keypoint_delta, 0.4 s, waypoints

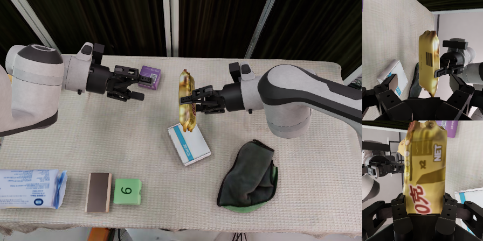R 31 698 320, -92 39 0, 39 92 0, 51. L -90 670 352, 93 36 -5, 37 -93 2, 85. Camera 843, 1 93 36, 100 -1 0

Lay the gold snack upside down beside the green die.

R482509501508493504465423504 L505521505494454504530465506
